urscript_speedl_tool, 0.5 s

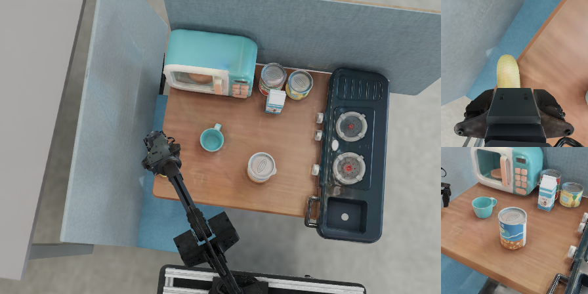R -144 1048 198, -5 100 -5, 87 7 49, 53. Camera 1099, 0 98 21, 100 0 0

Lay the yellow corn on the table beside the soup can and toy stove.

speedl(in_tool([0.006, -0.002, 0.016, -0.02, 0.01, -0.06]), a=5)
rq_move(0)
